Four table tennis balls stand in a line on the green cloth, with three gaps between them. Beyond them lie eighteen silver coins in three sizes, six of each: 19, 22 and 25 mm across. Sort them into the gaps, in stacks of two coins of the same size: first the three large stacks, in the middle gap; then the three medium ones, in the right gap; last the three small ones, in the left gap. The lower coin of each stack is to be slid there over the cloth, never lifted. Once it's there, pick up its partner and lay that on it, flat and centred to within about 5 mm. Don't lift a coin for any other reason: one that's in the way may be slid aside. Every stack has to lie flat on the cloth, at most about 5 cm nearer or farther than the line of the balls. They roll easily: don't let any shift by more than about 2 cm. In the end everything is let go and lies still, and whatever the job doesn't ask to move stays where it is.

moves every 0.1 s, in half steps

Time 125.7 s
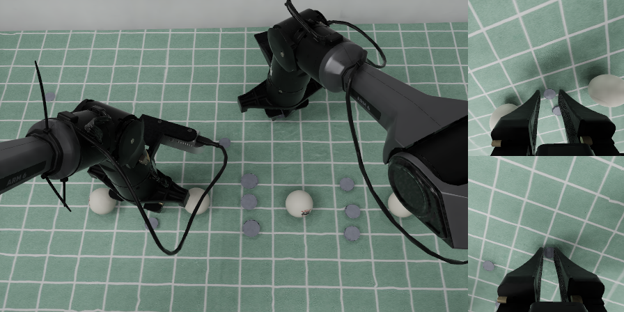C562 R511672363495598520596500526018 L461671318509600504592493460029

R503492497499500499490 L480452522500496500500
R503480497 L461432549504492499500
R486458486499498499504 L429426591509484497500
R471438473499494499500 L405430615509478497500
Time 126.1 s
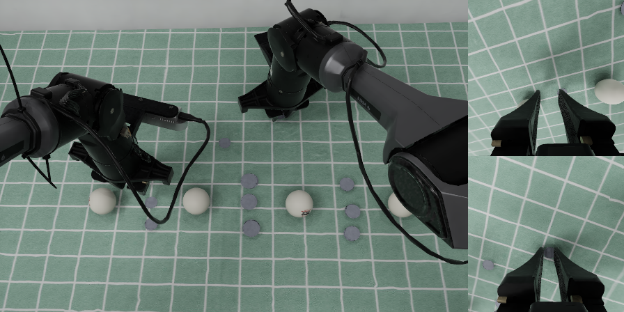C562 R511671362496598518596499527018 L454664326509600504594493466029

R430426448501488499500 L389446627509476497500
R392418429506482503500 L382462628507476499500
R364428415508478503500 L379476628507476499500
R360440407506476503500 L379482628507476499500
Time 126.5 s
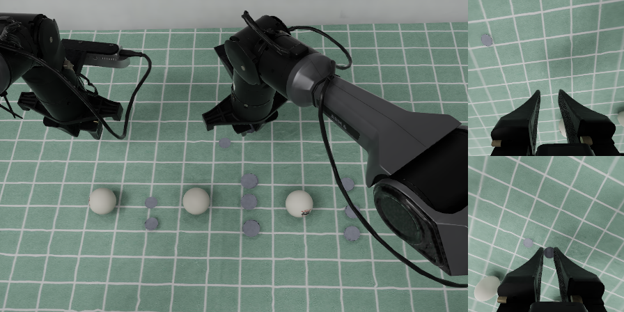C562 R498665352495598517594499535018 L437660344508599508597493479029

R364454406504478501500 L385492623506476497500
R367462406504478501500 L392498616504476499500
R375474409504480501500 L411506595504480499500
R384490412503480500500 L428512575504484499500
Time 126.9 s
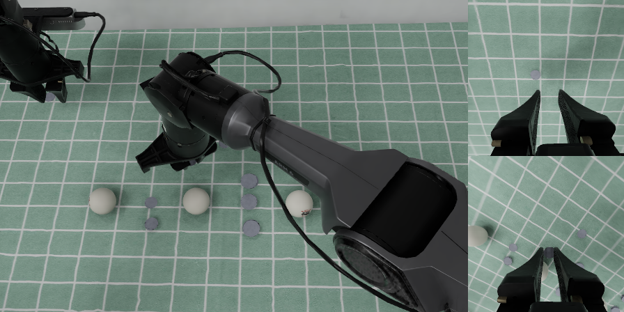C562 R473661334491598517587500549018 L418663364507599510600493493029

R405498428501484499500 L454512550504490499500
R422502442501488499500 L473510532504494499500
R448502464501492499500 L487498518
R468502481 L493488513
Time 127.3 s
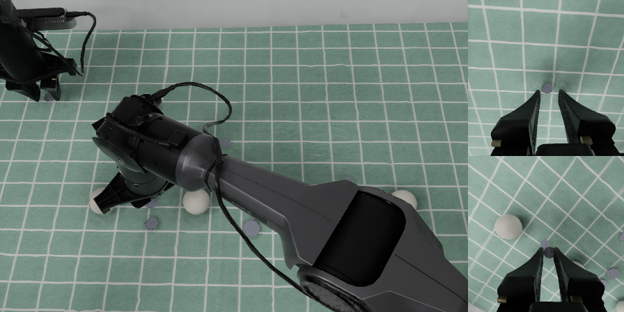C562 R460665324489598516583500556018 L414668368507599509600493496029

R485494493 L493480513506498500500
R492486500 L496478513506498500500
R494480500 L496478513507498499500
R493478501 L494480511506500500500
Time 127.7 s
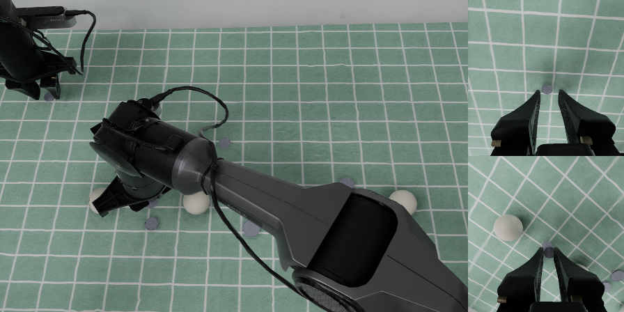C562 R460666323490598516583499556018 L414668369507599510600493496029

R494480500 L494484508
R496480501 L496486507
R496482501 L497490503
R496488499 L500494500
